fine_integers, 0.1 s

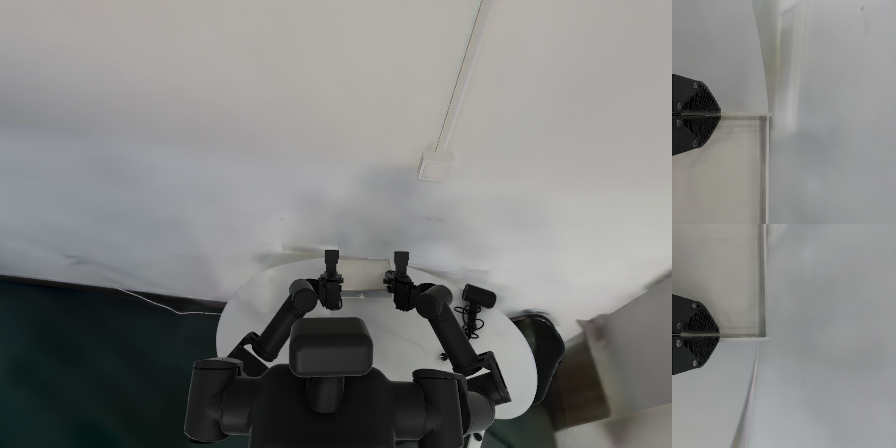R 531 -226 142, 70 4 -71, 5 -100 0, 4. L 519 11 143, 70 4 -71, 5 -100 0, 4. Camera -122 -13 1253, 62 1 -78, 5 -100 2
53052,-22615,14242,-28835,-721,-11827,354,51925,1114,14280,-28905,-805,-11803,365

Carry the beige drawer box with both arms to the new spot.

54384,-28302,14211,-28839,-738,-11849,0,52870,-4815,14408,-28952,-730,-11892,0
